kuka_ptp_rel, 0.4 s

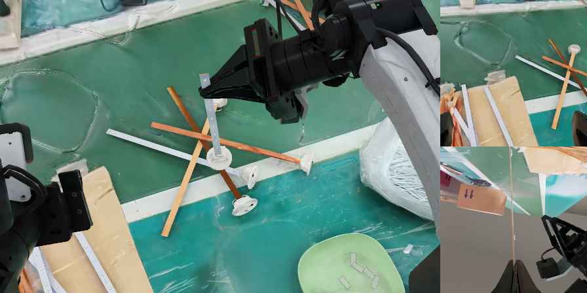R joints -3 103 107 -66 -61 109, 400 -105 322, 28 86 -43, -95 21 -21, 2. L joints -17 73 68 -31 -2 -7, 374 122 272, 78 -20 -59, -19 -98 8, 90. Camera 2 4 848, 51 -15 -84, -32 -95 -3

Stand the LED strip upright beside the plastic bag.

R: PTP_REL {A1 -3.93, A2 -2.53, A3 -3.32, A4 4.23, A5 0.63, A6 -0.38}
R: GRIP(0.0)
L: PTP_REL {A1 -13.23, A2 11.72, A3 -10.71, A4 37.02, A5 -7.25, A6 0.34}
L: GRIP(75.0)
